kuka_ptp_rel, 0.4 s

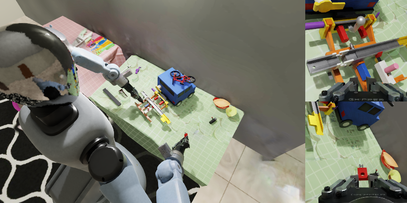R joints -143 12 65 134 14 -20 17, 379 -283 200, 80 19 -57, 59 -42 69, 17. L joints -19 -34 89 -97 -99 19 7, 446 111 77, 21 -61 -77, -56 -72 42, 16. Camera -15 -393 1122, 41 36 -84, 67 -75 0

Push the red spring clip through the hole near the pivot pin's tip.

R: PTP_REL {A1 1.79, A2 -10.50, A3 1.06, A4 2.28, A5 -0.56, A6 -10.28, A7 -1.76}
R: GRIP(0.0)
L: GRIP(14.3)
